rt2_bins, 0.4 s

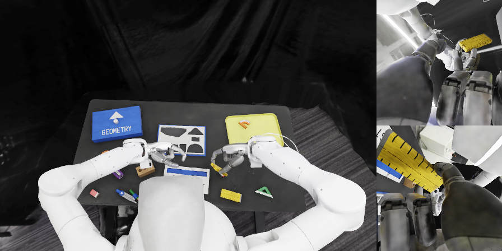R 332 -163 189, -62 56 -55, -79 -45 42, 38, tips -47 -73 200, -46 -121 200, -22 -77 99, -3 -78 93, 16 -85 82. L 349 6 211, -68 -73 -8, 71 -63 -31, 26, tips -47 75 197, -49 109 196, -28 75 100, -8 77 94, 9 86 86. Camera 78 -28 1154, 43 -1 -90, -1 -100 0

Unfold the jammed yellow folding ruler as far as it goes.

0 127 141 142 149 147 127 185 128 128 128 128 128 128 128 128 128 128 128 128 128 128 128 123 112 133 107 146 123 184 128 128 128 128 128 128 128 128 128 128 128 128 128 128 128
